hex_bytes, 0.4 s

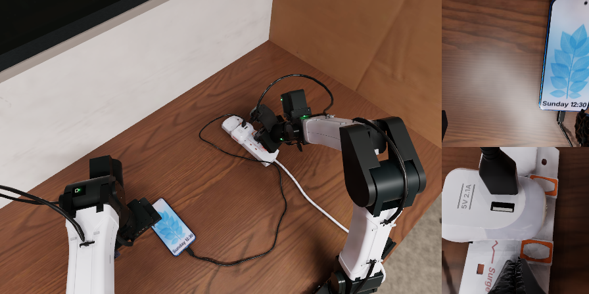R 107 746 478, -53 77 35, 61 6 79, 0. L -208 669 158, 0 100 -2, 74 1 67, 89. Camera 784, -1 86 51, 100 1 0

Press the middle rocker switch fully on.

7DA7DE6E480B7FB7FE8DF800800800800800800000
